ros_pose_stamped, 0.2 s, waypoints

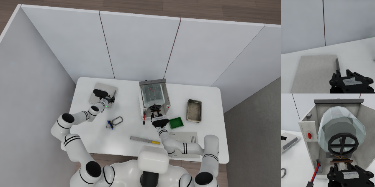R 402 -53 121, 75 20 -63, 28 -96 2, 33. L 513 286 93, 63 -11 -77, -17 -99 0, 26. Camera 34 44 1269, 41 2 -91, 9 -100 2
right_pose: {position: {x: 0.4018, y: -0.0534, z: 0.1211}, orientation: {x: -0.894, y: -0.129, z: -0.425, w: 0.052}}
right_gripper: {position: 0.0333}
left_pose: {position: {x: 0.5134, y: 0.2858, z: 0.0928}, orientation: {x: 0.936, y: -0.079, z: 0.341, w: 0.028}}
left_gripper: {position: 0.0256}

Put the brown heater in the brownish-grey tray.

right_pose: {position: {x: 0.4081, y: -0.0575, z: 0.1010}, orientation: {x: -0.893, y: -0.135, z: -0.425, w: 0.054}}
right_gripper: {position: 0.0337}
left_pose: {position: {x: 0.5135, y: 0.2856, z: 0.0928}, orientation: {x: 0.936, y: -0.079, z: 0.341, w: 0.028}}
